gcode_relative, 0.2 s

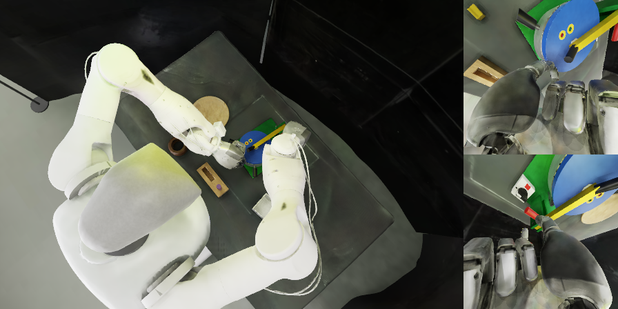R 576 -57 158, 12 3 -99, -99 11 -12, 31, tips -50 -76 198, -47 -115 198, -27 -77 97, -7 -79 92, 11 -87 82. L 393 12 124, 60 -8 -79, 12 -97 19, 0, tips -40 89 188, -43 95 187, -27 78 99, -5 79 94, 13 85 84. Camera 222 -158 1119, 14 19 -97, 75 -66 -2

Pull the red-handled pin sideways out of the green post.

T1 G91 G1 X-0.2 Y1.5 Z-14.0 A0.0 B0.0 C0.0 S30.0
